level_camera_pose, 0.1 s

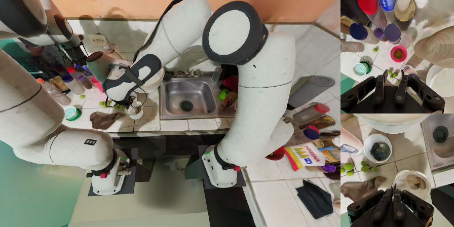R -265 592 414, 5 100 4, 97 -4 -22, 3. L -533 495 625, 0 100 -1, 79 0 61, 46. Camera 882, 3 85 53, 100 -3 0
R434648353505600504597496478003 L367624406500600499579500561046

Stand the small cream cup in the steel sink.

R436647352506600499598494479000 L367624406500600500579500561046
